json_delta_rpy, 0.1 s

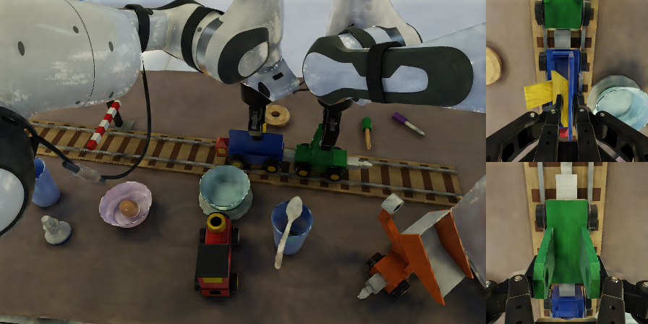R 566 -124 124, 0 1 -100, -100 9 0, 53. L 571 36 124, 1 0 -100, -100 7 -1, 16. Camera 9 2 705, 63 8 -77, 9 -100 -3

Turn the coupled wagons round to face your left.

{"right": {"position": {"x": 0.0, "y": 0.4, "z": 0.0}, "grip": 0.14}, "left": {"position": {"x": 0.5, "y": 5.6, "z": 0.0}, "grip": 0.00}}
